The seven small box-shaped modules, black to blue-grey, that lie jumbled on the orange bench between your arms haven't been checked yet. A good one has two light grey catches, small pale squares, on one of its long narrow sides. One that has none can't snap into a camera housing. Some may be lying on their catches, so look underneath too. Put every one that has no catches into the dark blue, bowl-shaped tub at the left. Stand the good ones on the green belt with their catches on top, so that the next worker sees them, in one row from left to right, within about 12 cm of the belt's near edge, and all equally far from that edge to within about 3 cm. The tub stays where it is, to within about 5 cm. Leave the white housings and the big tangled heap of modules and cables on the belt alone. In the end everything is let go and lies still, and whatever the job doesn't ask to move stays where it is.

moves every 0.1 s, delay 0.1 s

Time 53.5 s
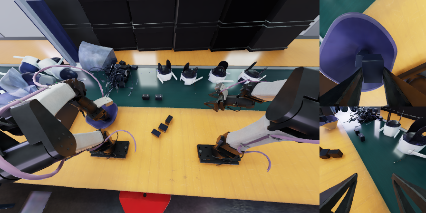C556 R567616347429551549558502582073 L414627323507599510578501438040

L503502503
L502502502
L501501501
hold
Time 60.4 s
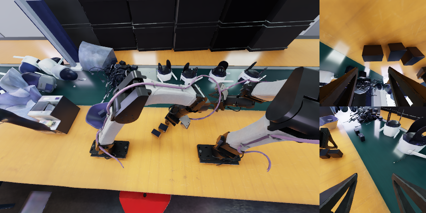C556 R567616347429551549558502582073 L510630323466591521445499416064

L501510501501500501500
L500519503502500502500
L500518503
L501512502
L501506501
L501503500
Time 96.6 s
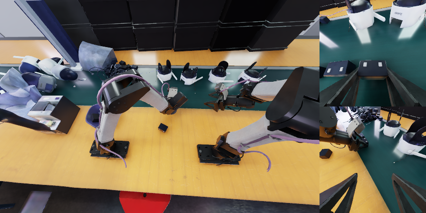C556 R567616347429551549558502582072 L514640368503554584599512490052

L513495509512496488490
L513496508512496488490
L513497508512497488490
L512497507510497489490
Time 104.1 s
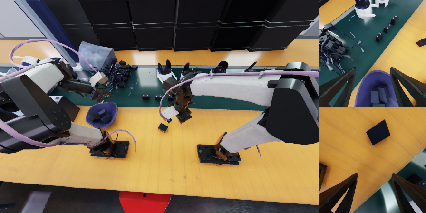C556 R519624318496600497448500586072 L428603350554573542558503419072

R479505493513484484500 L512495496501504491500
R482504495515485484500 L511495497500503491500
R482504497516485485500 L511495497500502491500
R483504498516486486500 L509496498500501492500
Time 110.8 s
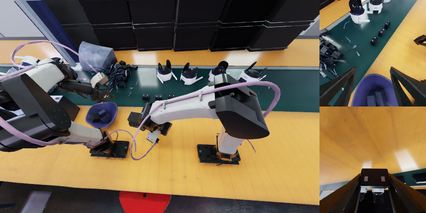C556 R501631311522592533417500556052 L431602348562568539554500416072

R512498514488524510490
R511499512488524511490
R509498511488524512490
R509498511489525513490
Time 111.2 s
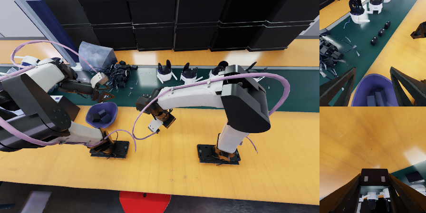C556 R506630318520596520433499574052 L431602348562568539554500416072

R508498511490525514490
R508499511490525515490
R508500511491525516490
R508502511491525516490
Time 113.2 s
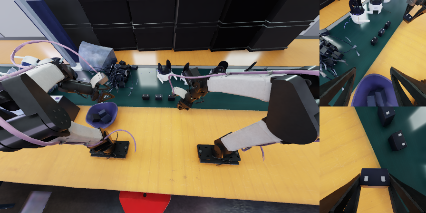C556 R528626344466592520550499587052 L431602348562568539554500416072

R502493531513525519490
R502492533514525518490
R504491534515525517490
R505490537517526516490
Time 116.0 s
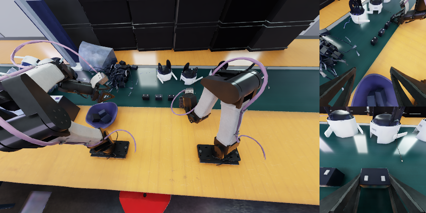C556 R543639369505545589600498495052 L431602348562568539554500416072

R501499500503501503522
R501499500503501502522
R501498500503501502515
R500496501503501502500
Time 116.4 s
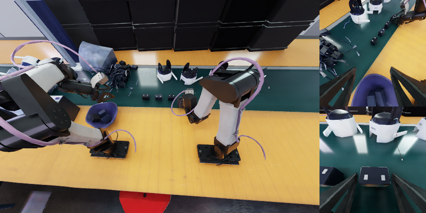C556 R543640369506544589600499494072 L431602348562568539554500416072

R499495502
R499497501
R499488495
R499477489
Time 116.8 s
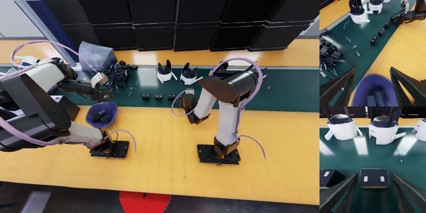C556 R543639369506542590600501493072 L431602348562568539554500416072

R499457484
R499443483
R501445475497500498500
R504458466493501496500
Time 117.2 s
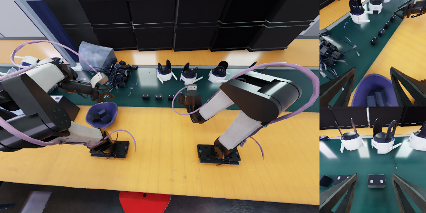C556 R541621366503536593600506495072 L431602348562568539554500416072

R507487471489501493500
R509508480488502492500
R509519490489502492500
R506513495493501495500
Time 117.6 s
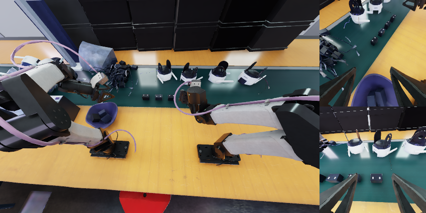C556 R541612359503538592600504495072 L431602348562568539554500416072

R503505498496500497500
R502502499497500498500
hold
R500497501
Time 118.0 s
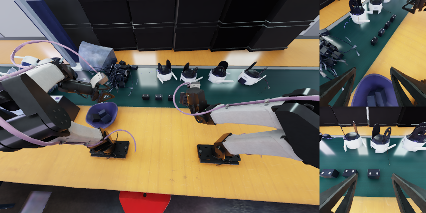C556 R542615358505543590600500494072 L431602348562568539554500416072

R498495502
R498494502
R498495502
R499496502
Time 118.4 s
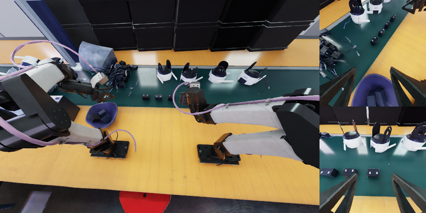C556 R542615358506543590600500494072 L431602348562568539554500416072

R499497501
hold
hold
hold
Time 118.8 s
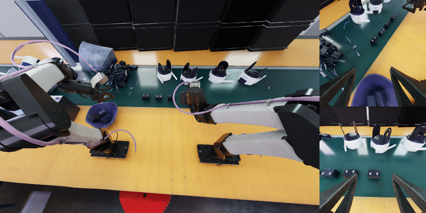C556 R542614358505543590600500494072 L431602348562568539554500416072

hold
hold
hold
hold
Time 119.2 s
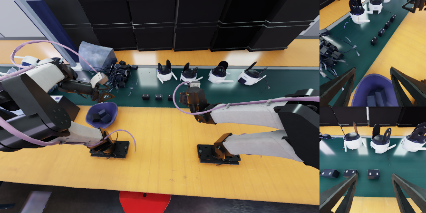C556 R542614358505543590600500494072 L431602348562568539554500416072

hold
hold
hold
hold
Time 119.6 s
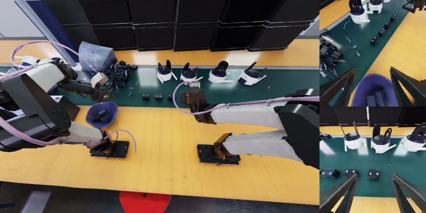C556 R542614358505543590600500494072 L431602348562568539554500416072

hold
hold
hold
hold
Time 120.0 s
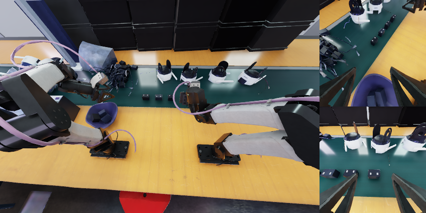C556 R542614358505543590600500494072 L431602348562568539554500416072

done
